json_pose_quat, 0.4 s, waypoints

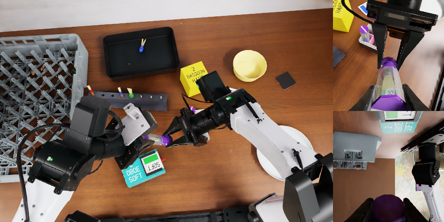R 219 0 181, -23 84 -50, -96 -26 0, 29. L 203 54 267, 25 -67 -70, -88 -46 12, 26. Camera 21 11 915, 36 -2 -93, -8 -100 -1
{"right": {"position": [0.219, 0.000, 0.181], "rotation": [0.305, -0.689, 0.525, 0.397], "gripper": 0.029}, "left": {"position": [0.203, 0.054, 0.267], "rotation": [0.246, 0.801, -0.458, 0.296], "gripper": 0.026}}

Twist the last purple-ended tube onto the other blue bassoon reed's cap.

{"right": {"position": [0.219, -0.001, 0.180], "rotation": [0.304, -0.688, 0.525, 0.398], "gripper": 0.000}, "left": {"position": [0.204, 0.052, 0.263], "rotation": [0.245, 0.803, -0.456, 0.296], "gripper": 0.000}}
